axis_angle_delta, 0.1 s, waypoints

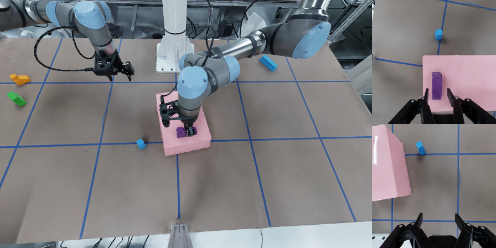R 329 -274 172, 0 0 -100, -1 -100 0, 87. L 594 33 170, 0 0 -100, -99 -17 0, 54. Camera 861 -12 789, -42 6 -91, 5 100 5

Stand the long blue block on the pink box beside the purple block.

right position: 0.0 0.0 0.0; rotation: -0.35 0.53 -0.77 0.4; gripper: 8.7
left position: 0.1 0.1 2.7; rotation: -0.86 0.24 -0.46 0.3; gripper: 5.5
